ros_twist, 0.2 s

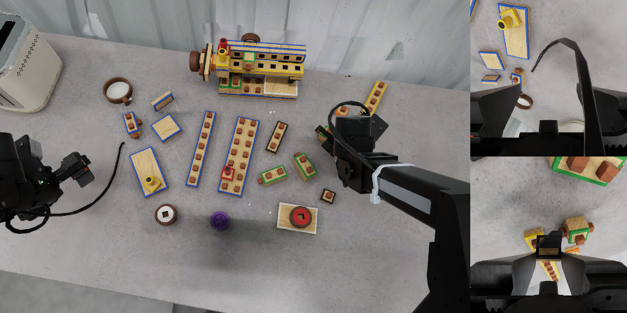R 453 -249 74, 55 -24 -80, 59 78 18, 31. L 281 332 179, 40 -1 -91, -55 80 -25, 70. Camera 134 1 757, 37 3 -93, 8 -100 0

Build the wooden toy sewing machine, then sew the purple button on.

right_twist: {linear: {x: 0.050, y: -0.027, z: -0.009}, angular: {x: 1.49, y: 0.41, z: -0.86}}
right_gripper: {position: 0.000}
left_twist: {linear: {x: 0.000, y: 0.000, z: 0.000}, angular: {x: 0.00, y: 0.00, z: 0.00}}
left_gripper: {position: 0.070}
